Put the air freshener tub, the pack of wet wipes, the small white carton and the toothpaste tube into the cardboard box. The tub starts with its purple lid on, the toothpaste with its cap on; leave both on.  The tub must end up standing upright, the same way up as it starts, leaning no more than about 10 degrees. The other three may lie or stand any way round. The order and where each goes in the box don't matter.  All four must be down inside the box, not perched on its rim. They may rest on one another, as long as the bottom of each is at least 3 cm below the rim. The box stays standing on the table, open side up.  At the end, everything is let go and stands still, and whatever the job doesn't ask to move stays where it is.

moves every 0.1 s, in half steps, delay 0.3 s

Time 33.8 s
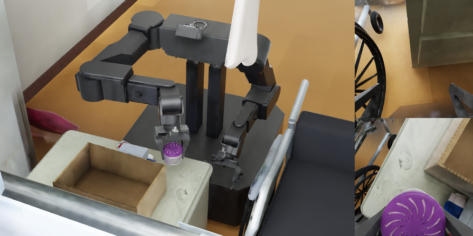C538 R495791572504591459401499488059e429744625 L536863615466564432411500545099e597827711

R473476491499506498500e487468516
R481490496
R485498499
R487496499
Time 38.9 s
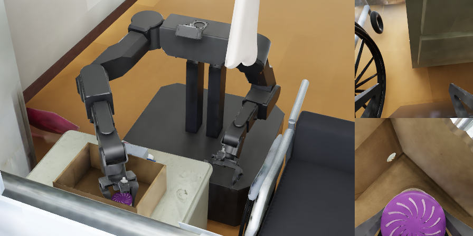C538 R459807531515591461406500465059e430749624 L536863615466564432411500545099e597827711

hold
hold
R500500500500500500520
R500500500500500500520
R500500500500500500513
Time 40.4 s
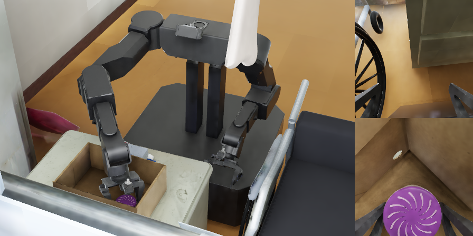C538 R460805532514592463406500465077e431747624 L536863615466564432411500545099e597827711

R510416548501512497523e458466529
R498452567506530498523e444480537
R506478555504512499514
R516486558504506500500
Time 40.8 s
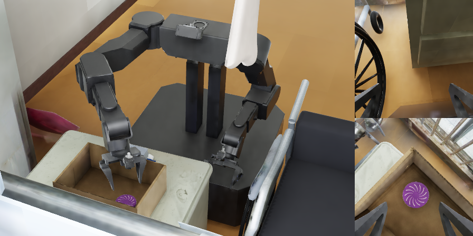C538 R461782533513591462405500468081e429737626 L536863615466564432411500545099e597827711

R510486571506520500500
R507484568504514500500
R508484570504514500500e474464527
R507488579507522502500e480458527
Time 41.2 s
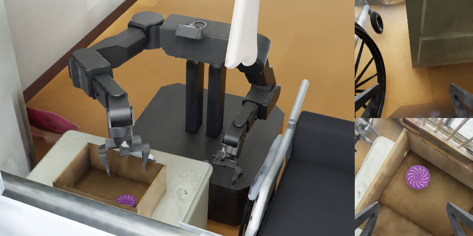C538 R461780543507593464401502487099e423735630 L536863615466564432411500545099e597827711

R503484568504514505500
R506490571504514500500
R502498578508522499500
R503494574507516502500e488462524
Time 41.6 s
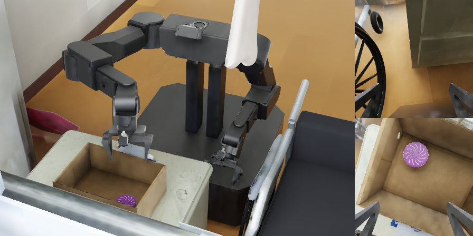C538 R462779556501595468400502504099e419730634 L536863615466564432411500545099e597827711

R505496562505512502500e495462519
R497496553503514503500
R500504549504512500500
R497506542504508500500
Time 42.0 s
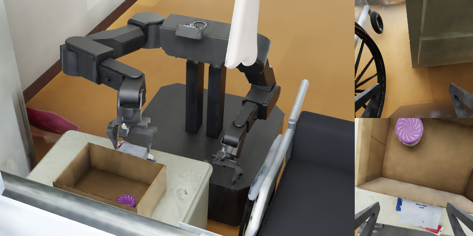C538 R463779568497596473402502520099e418727636 L536863615466564432411500545099e597827711

R499504535504506499500
R495500526e494482513
R496502523504502499500e494482513
R488494520501506504500
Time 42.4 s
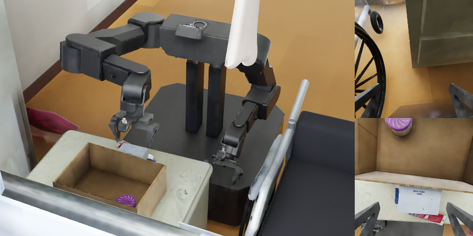C538 R464780575493597475405501530099e418725637 L536863615466564432411500545099e597827711

R493496520501506502500
R495502521500504500500
R498504522502504499500
R499502520
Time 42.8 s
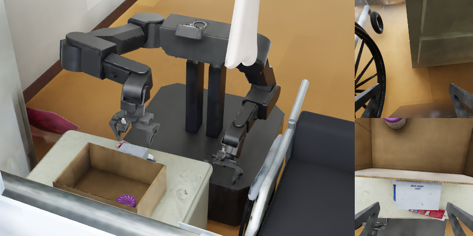C538 R464782578493597478406501534099e418724637 L536863615466564432411500545099e597827711

R499502515
R501502513
R499502513
R499502513
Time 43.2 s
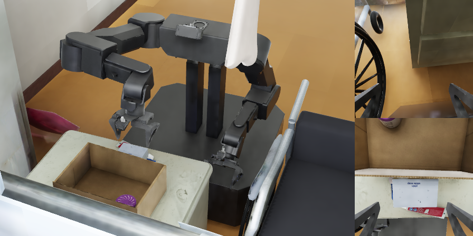C538 R463782579491597478407500537099e418724637 L536863615466564432411500545099e597827711

R497502510
R495502504
R499502503
hold
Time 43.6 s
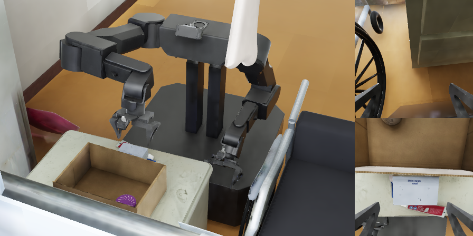C538 R463782580492597478407500537099e417724637 L536863615466564432411500545099e597827711

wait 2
R496518495
R492538490
R492548490
R490540491
R491530488
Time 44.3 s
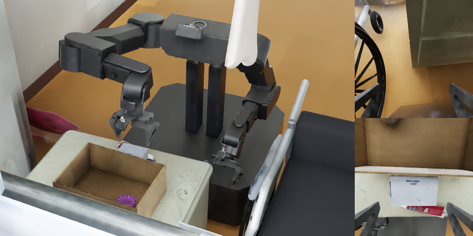C538 R463786581492598479407501536099e417726637 L536863615466564432411500545099e597827711

R491530488
R492532490
R492532490
R491516488499504503495
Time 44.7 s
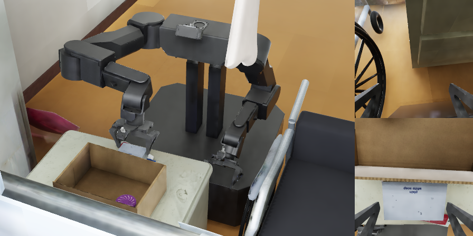C538 R463793580493598480407500536099e416732636 L536863615466564432411500545099e597827711

R492502490499504503495
R490494487497504503490
R492494486496502501490
R492494486496502501490
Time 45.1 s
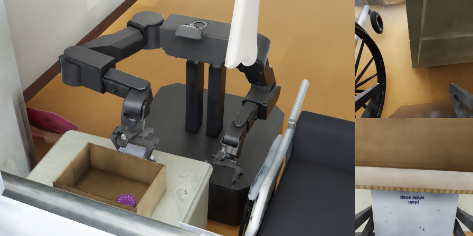C538 R463798581493598481407500536096e416737635 L536863615466564432411500545099e597827711

R490494487497504503490
R494496490497502503495
R498498494498500501490
R501496497500500500495
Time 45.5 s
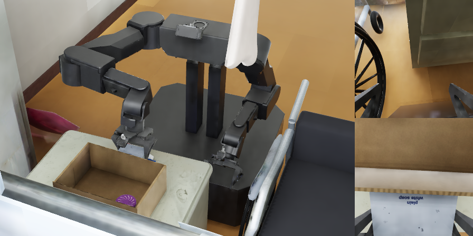C538 R463798580493598480407500536086e416737635 L536863615466564432411500545099e597827711

R501496497498500501495
R501478497498500501495
R503458501500500500505
R503424501
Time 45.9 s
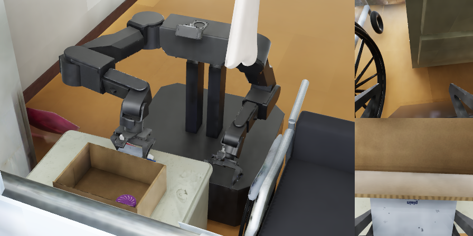C538 R462798579492598480407500537085e416736635 L536863615466564432411500545099e597827711

R503408501
R503412501
R501426502
R501462502
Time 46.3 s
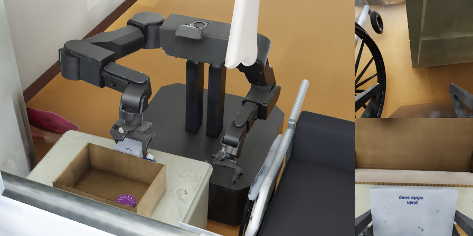C538 R462789580492598480407500537085e416730636 L536863615466564432411500545099e597827711

R503486501
R503502503
R504502505
R504502505
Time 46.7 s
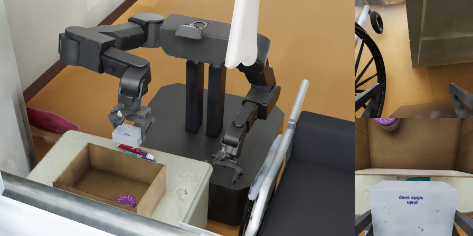C538 R461777579491597478407500538085e417720639 L536863615466564432411500545099e597827711

R504502505
R505502502
R503500501
hold
hold
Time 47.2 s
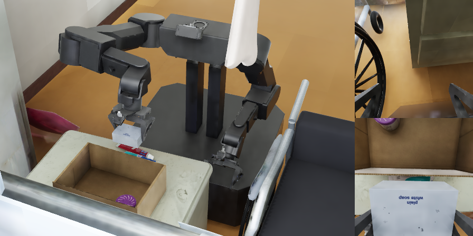C538 R461777580491597479407500538085e417720639 L536863615466564432411500545099e597827711

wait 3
R488498481498500501500
R475498463
R455496445494506502500
R445492436493508503500
R446494437494508502500
R444496438494508502500
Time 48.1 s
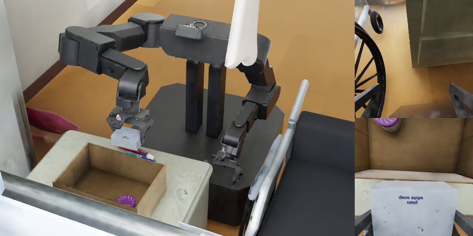C538 R459778575492597479407500536085e418720639 L536863615466564432411500545099e597827711

R448498437494506502500e515496490
R448500439496506501500e518498486
R445506440497508503500
R443508436493508503500
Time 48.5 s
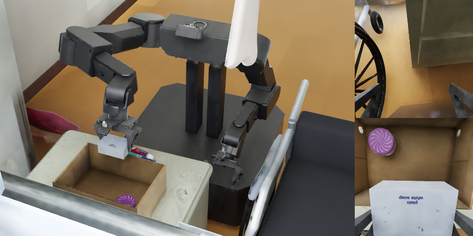C538 R450777563491597476407501536085e419720638 L536863615466564432411500545099e597827711

R448520443494508502500
R459552460499508503500
R471576475501506502500
R481584484
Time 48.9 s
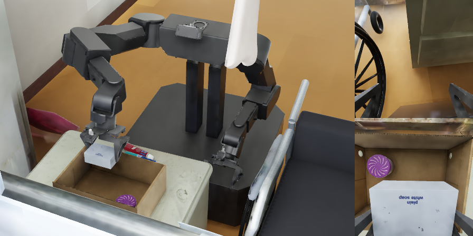C538 R442776553490596473407501538085e422721636 L536863615466564432411500545099e597827711

R486584491
R489576494
R495570498
R496552500
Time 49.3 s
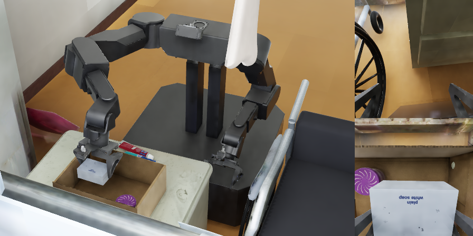C538 R438788547489595472408501540085e423728632 L536863615466564432411500545099e597827711

R497542499
R494534496
R497538499
R497536499
